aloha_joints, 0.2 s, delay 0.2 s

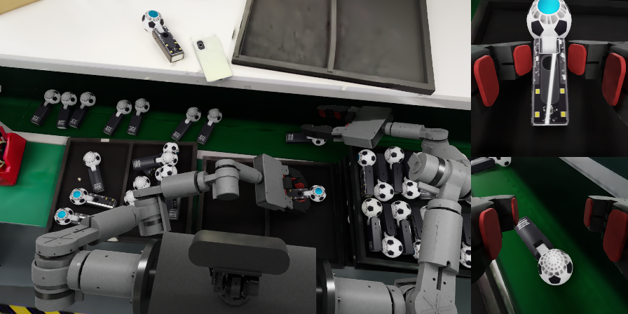R joints 0 75 -88 -40 -115 57 -112, 680 -263 117, 39 70 -59, 84 -54 -9, 106. L joints -122 -112 162 -79 -27 64 1, 376 -244 45, 9 -68 -72, -99 -11 -2, 28. Camera -15 10 1226, 41 3 -91, 11 -99 2
[-2.131, -1.951, 2.831, -1.379, -0.468, 1.122, 0.025, 0.26, -0.006, 1.305, -1.539, -0.693, -2.003, 0.998, -1.954, 1.00]

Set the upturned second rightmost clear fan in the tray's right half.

[-2.131, -1.949, 2.830, -1.375, -0.467, 1.122, 0.032, 0.17, -0.006, 1.305, -1.539, -0.693, -2.003, 0.998, -1.954, 1.00]
